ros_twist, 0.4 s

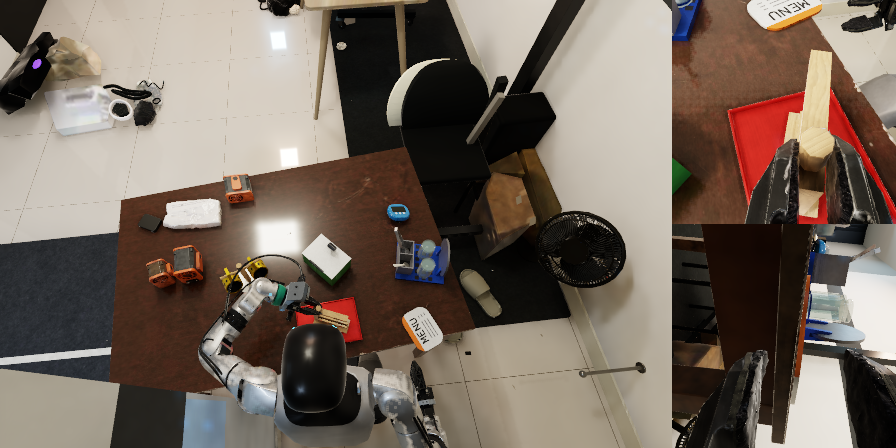R 67 -249 5, 99 11 -12, 12 2 99, 41. L 218 26 121, -24 -87 -44, -96 27 0, 16. Camera -32 -31 1135, 46 0 -89, -3 -100 -1

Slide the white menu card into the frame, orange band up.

right_twist: {linear: {x: 0.050, y: -0.101, z: 0.000}, angular: {x: 0.01, y: -0.09, z: 0.10}}
right_gripper: {position: 0.040}
left_twist: {linear: {x: -0.001, y: 0.000, z: -0.007}, angular: {x: 0.00, y: -0.01, z: 0.01}}
left_gripper: {position: 0.001}
